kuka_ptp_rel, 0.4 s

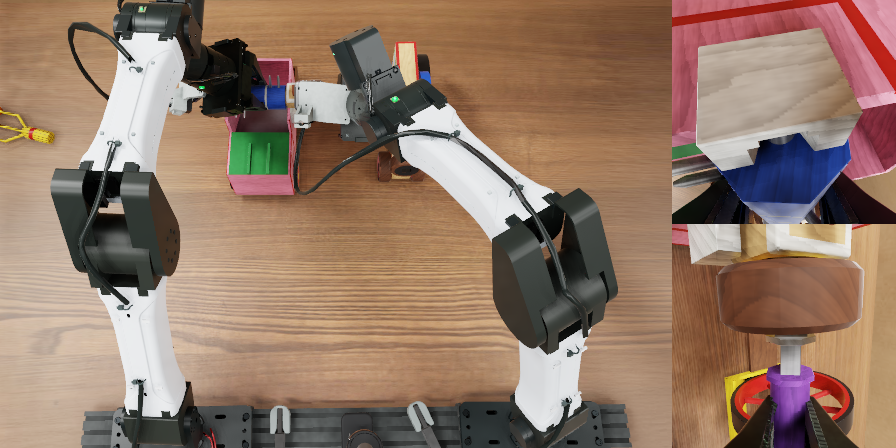R joints 30 118 94 -28 6 -64, 479 -1 143, 58 21 -79, 81 -4 59, 15. L joints -4 131 120 -67 30 -92, 485 137 143, 16 -51 -85, 98 -3 20, 34. Camera 20 23 905, 32 0 -95, -2 -100 -1

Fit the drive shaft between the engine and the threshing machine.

R: PTP_REL {A1 -0.31, A2 -0.16, A3 -0.26, A4 0.12, A5 -0.19, A6 -0.23}
R: GRIP(0.0)
L: PTP_REL {A1 -0.01, A2 0.00, A3 0.00, A4 0.00, A5 0.05, A6 -0.03}
L: GRIP(0.0)
